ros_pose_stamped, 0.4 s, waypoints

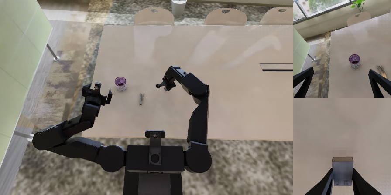R 569 -109 58, 3 1 -100, 91 41 3, 30. L 340 295 422, 95 -2 -32, -12 -94 -32, 100. Camera -128 15 1173, 48 3 -88, 2 -100 -2
right_pose: {position: {x: 0.5692, y: -0.1094, z: 0.0575}, orientation: {x: 0.543, y: 0.839, z: 0.011, w: 0.011}}
right_gripper: {position: 0.0303}
left_pose: {position: {x: 0.3398, y: 0.2952, z: 0.4216}, orientation: {x: -0.801, y: 0.145, z: -0.574, w: 0.094}}
left_gripper: {position: 0.0995}

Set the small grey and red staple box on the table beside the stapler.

right_pose: {position: {x: 0.5102, y: -0.0073, z: 0.0596}, orientation: {x: 0.534, y: 0.845, z: 0.001, w: 0.004}}
right_gripper: {position: 0.0250}
left_gripper: {position: 0.0993}
